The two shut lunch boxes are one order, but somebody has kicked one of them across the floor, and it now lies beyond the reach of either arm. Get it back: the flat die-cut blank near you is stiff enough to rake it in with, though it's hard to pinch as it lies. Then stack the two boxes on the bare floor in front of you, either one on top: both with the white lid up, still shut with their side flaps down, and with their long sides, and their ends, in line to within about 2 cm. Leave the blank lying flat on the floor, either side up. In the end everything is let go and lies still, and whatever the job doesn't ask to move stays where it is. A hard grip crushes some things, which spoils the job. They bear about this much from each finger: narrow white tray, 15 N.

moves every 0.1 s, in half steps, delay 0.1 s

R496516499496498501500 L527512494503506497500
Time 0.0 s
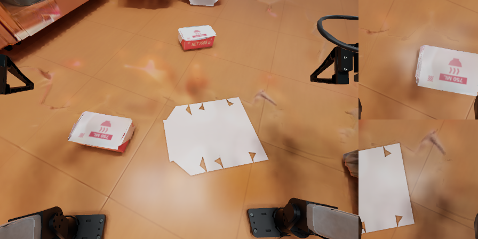C560 R586561312498587550600501501098 L411562302496588547600503502098

R489534496492498500500 L555526488507512496500
R485546495490496500500 L576532481511516495500
R487532497494496499500 L557514488513510495500
R489524498498498498500 L554508492515508495500
R487526499498498498500 L559516497515508495500
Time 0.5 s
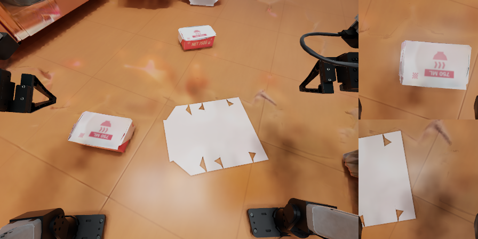C560 R584569311497590543600502503098 L422568298503587550600501493098

R483538496494496499500 L576530490515512493500
R487526497 L554518494513506493500
R489524496496500499500 L549512498515504493500
R487528497496500499500 L555514500517506494500
R484540493494498499500 L572526492517510492500
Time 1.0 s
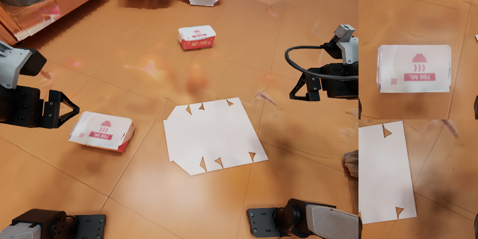C560 R582577310497593538600501506098 L435575295511584554598498482098

R489528494 L552514495513506493500
R489526496496500501500 L549510500515502493500
R485526497496500501500 L555514500517504492500
R482538494494498499500 L572528492517510492500
R487528495 L551514497515504493500
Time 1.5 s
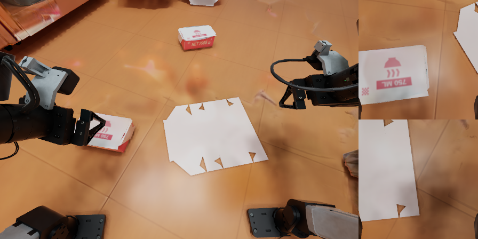C560 R579585309495595532600502508098 L449582291521580556595496470098

R489530496494498499500 L548510502517502492500
R487532499494498499500 L556514502519502492500
R485544495490498500500 L571526495518508490500
R487536495492500500500 L549514500514502491500
R487538497490500500500 L548512504516502490500
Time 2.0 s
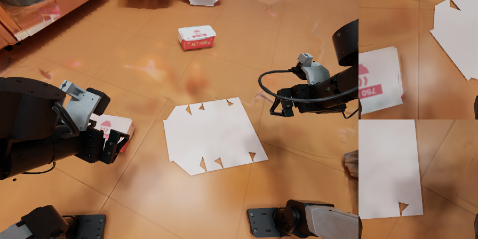C560 R577592308495596527599503511098 L461589287528577558592496460098

R487540497490500500500 L554514505518504488500
R483550496488498501500 L571528495518510488500
R489540494490498500500 L549516500514504491500
R487538497490498500500 L550514503516504488500
R487540497490500500500 L556520504518504488500
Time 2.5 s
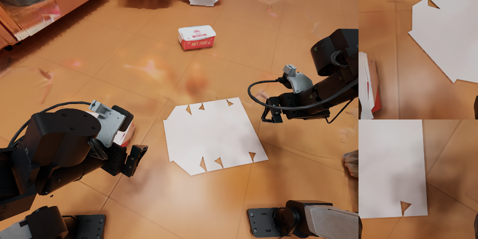C560 R574599308494597522599503512098 L471595285535571560589495454098

R482550494486498501500 L569536495518510488500
R486540493488500501500 L551522499514506489500
R489540494490498500500 L550518503517506486500
R487540495490498500500 L556518502519506484500
R484550491485498499500 L568536493519512486500
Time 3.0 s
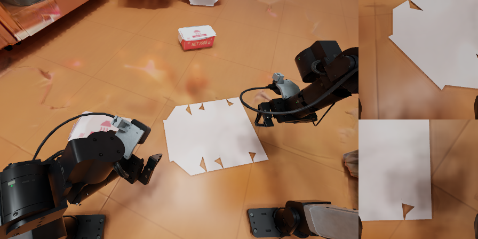C560 R572606307494598516599504514098 L481604282543566561584496445098

R486540493487498499500 L553524497514508489500
R486540491487500499500 L553516501517508484500
R486540491490500500500 L560516501519508482500
R485548489488498501500 L562532495519512484500
R487540488488498501500 L551524497515510486500
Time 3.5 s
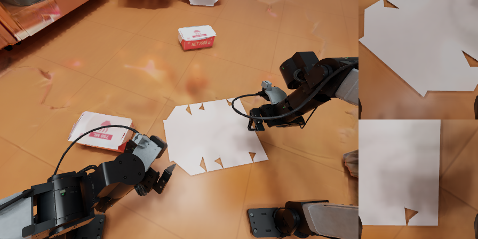C560 R569615307493599510599505516098 L490617278550563560578497438098

R490534490488498501500 L547506500517508484500
R490528492490500500500 L548494504519508482500
R490528490489500498500 L545500500517508486500
R489528488489500498500 L534506499514506489500
R491522488490500500500 L529500500512506489500
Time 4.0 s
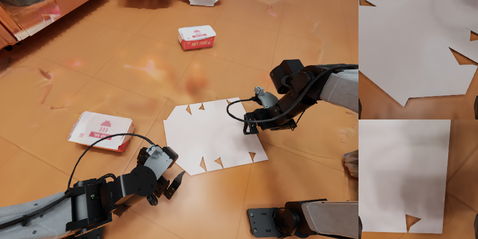C560 R568620307494600506598505518098 L497623277556557559574497433098

R493520487492500500500 L525496501512504489500
R495518487492500500500 L521496502510504492500
R495518485490500500500 L520498500509504494500
R495518485490500500500 L518500500509504496500
R495518485490500500500 L518504498507504496500
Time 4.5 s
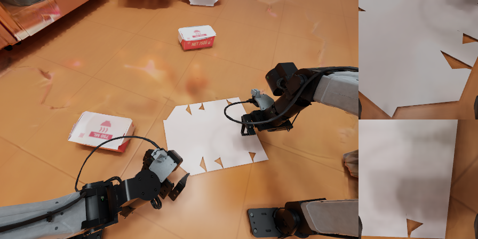C560 R567622307494600504598505518098 L501624277560553560572497431098

R495514485492500500500 L512500499507502496500
R495510485492500500500 L508496500505502497500
R495508485492500500500 L504492501505500497500
R495506485492500500500 L502494502
R497508484492502500500
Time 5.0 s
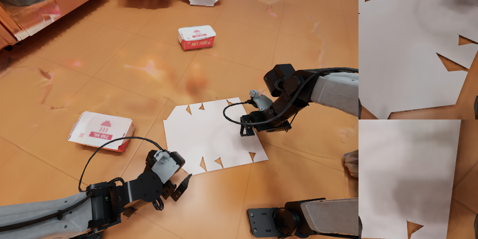C560 R567623307494600504598505519098 L502624276561552560571497430098

R497506486492502500500
R500504490
R498502492
R499500494
R499498496
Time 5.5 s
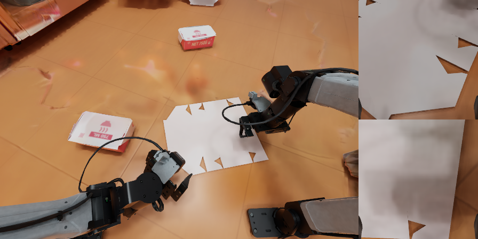C560 R567624306494600501598506518098 L502624277562550561571498430098

hold
hold
hold
hold
hold
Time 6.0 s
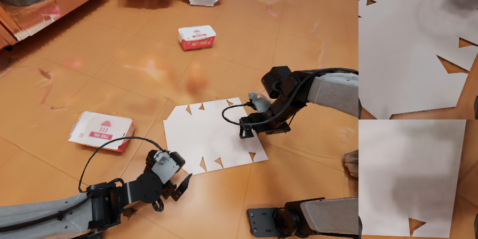C560 R567624305494600500598506518098 L502624277561550561571498430098

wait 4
R500518500 L505522497
R502536498 L507538494
R501544496 L509542494
R503548493 L510528498
R502540500 L515508503504498489500
R501534504 L515504503504498489500
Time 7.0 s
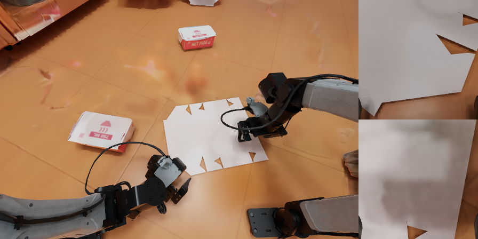C560 R567630304494600499598506517098 L502634275560554559570500429098

R501526504 L511500504502498491500
R502524502 L509498504502498491500
R502524500 L507500505500496492500
R502522498 L505504503501496494500
R502522498 L502508502
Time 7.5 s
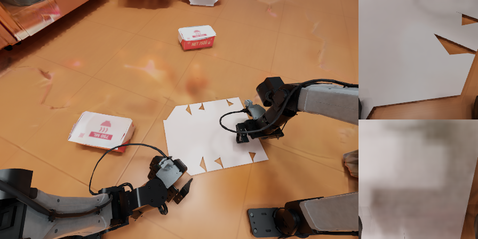C560 R567634304494600500598506517098 L504635275561551560570500429098

R502524500 L502510502
R502520498 L500510500
R503516497 L498510498
R503510497 L495512497
R503510497 L497512497
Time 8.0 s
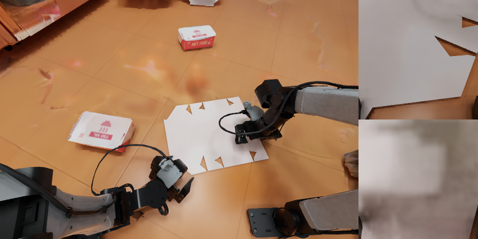C560 R567636304494600500598506518098 L504635276562548562571499430098

R503510495 L495512497
R503510493 L495512497495500503500
R501508494 L495512497495500503500
R501508494 L495512497495500503500
R502508491 L495512497
R502508491 L495510497
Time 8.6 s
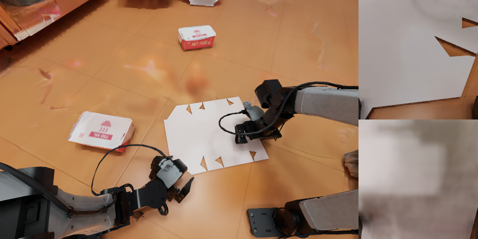C560 R567636305494600501598506518098 L504635276562548562571499430098

R502508491 L495510497
R502508491 L495510497
R502508491 L495510497
R502508491 L495510497
R502508491 L497510497
R502508491 L497508497
R502508491 L497506497
R502508491 L498508498
R502508491 L498508498
R502508491 L497506497
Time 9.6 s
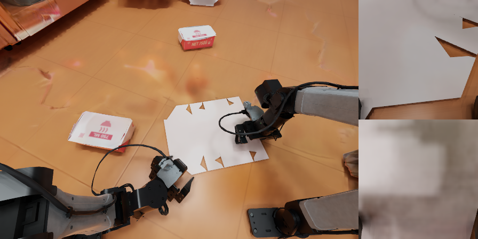C560 R567636305494600501598506518098 L505635276562548562572498430098

R502508491 L499506496
R502508491 L499506496
R500508492 L497506497
R500508492 L497506497
R500508492 L497506497
R496506491 L497508497
R492504490 L498508498
R483504487 L498508498
R477504487 L497508497
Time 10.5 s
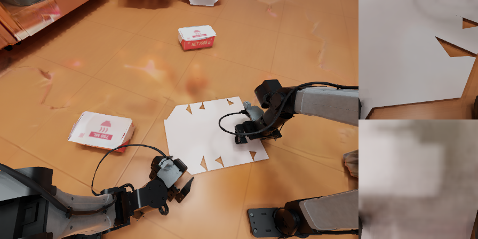C560 R567636305495600501598505518098 L505635276562548562572498430098

R473502488 L499508496
R469502488 L499508496
R469500488500500508500 L497508497
R469498488498498509500 L497508497
R468494486498498511500 L499508496
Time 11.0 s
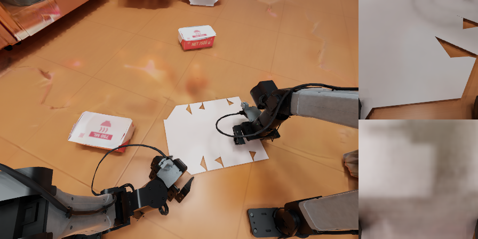C560 R566637304499600502598501517098 L504635276561548562572498431098

R468492486498498511500 L499508496
R468484486498498511500 L499508496
R468476486498498511500 L499508496
R466460487498498511500 L501508494
R467448489498498511500 L503508493
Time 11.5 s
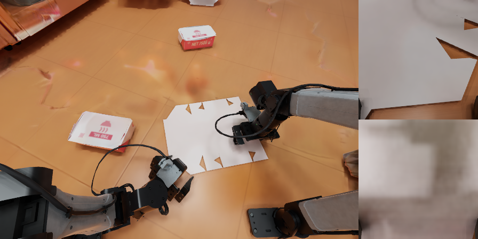C560 R565636304499600502599501517098 L504635276561548563573499431098

R463430492498498511500 L503508493
R462418494499498513500 L501508494
R459416492499498513500 L503508493
R459424489499498515500 L502508491496506501500
R460434484497498515500 L502510491496506501500
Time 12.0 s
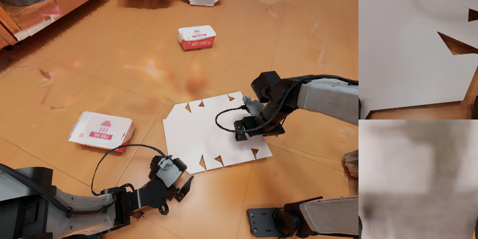C560 R564625305501600503599499517098 L504635276560548563573499432098

R460446484497498515500 L502510491496506501500
R460452484497498515500 L504510489496506501500
R460456486497498515500 L504510489496506501500
R460458486497498515500 L502510491496506501500
R458458487498498517500 L502510491496506501500
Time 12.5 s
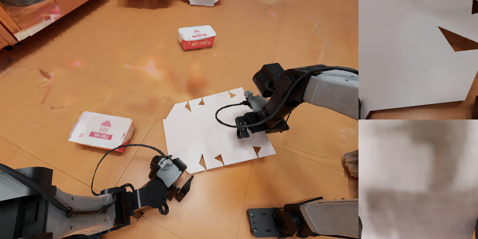C560 R563620304501600502598498517098 L504635277560548564573499432098

R458458487500498516500 L502510491496506501500
R458458487500498516500 L504510489496506501500
R459464489500498516500 L504510489496506501500
R461470490500498516500 L502510489496506501500
R461474490500498516500 L502510491496506501500
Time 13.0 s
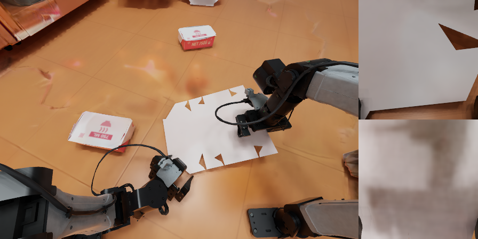C560 R563617304502600501599498517098 L504635277560548564573499432098

R461476490500498518500 L502510491496506501500
R461476492500498518500 L502510491496506501500
R461476492500498518500 L502510489496506501500
R463480492500498518500 L504510489496506501500
R466488493500498516500 L504510489496506501500
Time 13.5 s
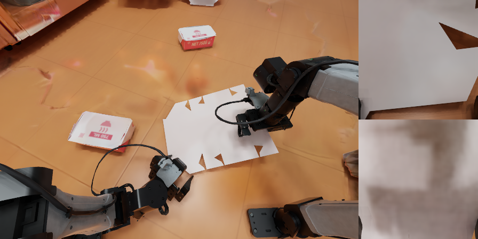C560 R562615303502600502598498517098 L504635277560548564573499432098

R466494493498498517500 L502510491496506501500
R468496495498498517500 L502510491496506501500
R468496495498498517500 L504510489496508501500
R468496495498498517500 L504510489496508501500
R468496495498498517500 L504510489496508501500
R468496495498498517500 L506510489496508501500
R470496494498498517500 L506510489496508501500
R470496494498498517500 L506510489496508501500
R470496494498496517500 L506510489496508501500
R471496496498498517500 L506510489496508501500
R471498496498498517500 L506510489496508501500
R471498496498498517500 L506510489496508501500
R471498496498498517500 L506510490496502501500
R471498496498498517500 L508510492496496501500
R471498496497498515500 L509512496496488501500
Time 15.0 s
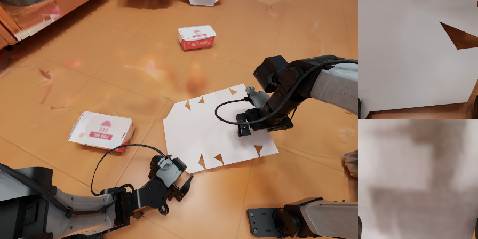C560 R561615303501600503599498517098 L504635277559548565574499433098

R472498496497498515500 L512512499496484501500
R475498497497498515500 L512512499494480501500
R475498497497498515500 L515512501494478499500
R475498497497498515500 L515512501494476499500
R476500495497498513500 L513514501493474497500
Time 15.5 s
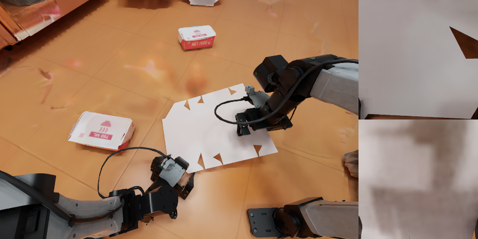C560 R561614304500600504599499517098 L505635278547548574583503445098

R477502491495498513500 L511512502493476495500
R481502488492498512500 L511512504492476492500
R481502486492498512500 L511512504492480492500
R484502483492498510500 L513512503492484492500
R492510483492498508500 L513512503492490492500
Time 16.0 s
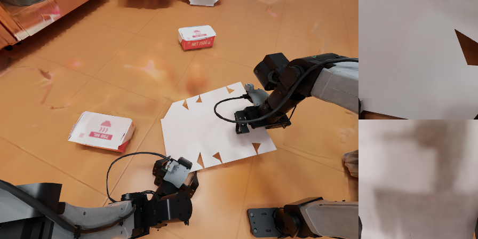C560 R560614305498600506598501518099 L506635279537548580590504456099

R498514482490498508500 L513512503492494492500
R506522482490500508500 L513512501492498492500
R516528480487500507500 L513512501492498492500
R529528483490504521500 L513512501494500491500
R541526489493508532500 L513512501494500491500
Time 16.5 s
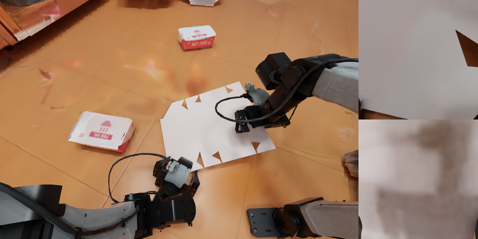C560 R560614305493600505598506518099 L506635279535549580591504458099

R542518497499510541500 L513512501494500491500
R545508511508510537500 L513512501492500492500
R548502524519510531500 L510512500492502492500
R550502530522510528500 L510512500492502492500
R553504529522512526500 L510512500492502492500
